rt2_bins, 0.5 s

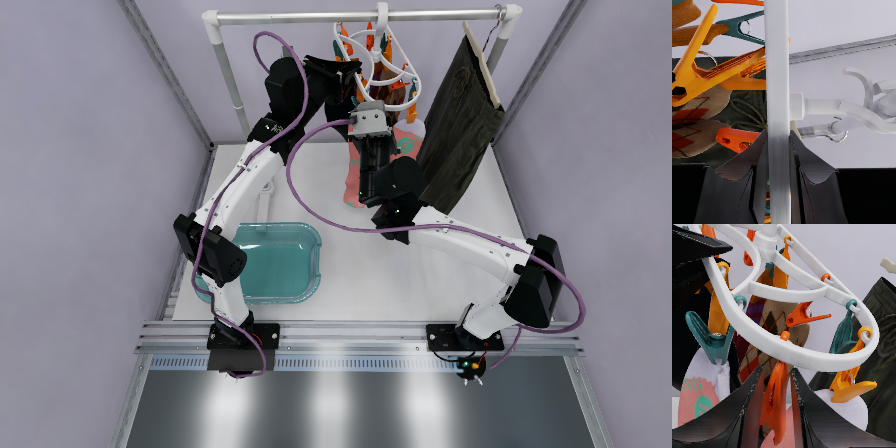R 372 -58 453, 95 -6 32, -15 -95 26, 17. L 489 -7 487, 85 -51 9, -15 -8 98, 12. Camera -122 17 865, 49 3 -87, 1 -100 -3

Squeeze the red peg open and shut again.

0 129 128 128 127 129 127 155 129 129 129 128 128 129 255
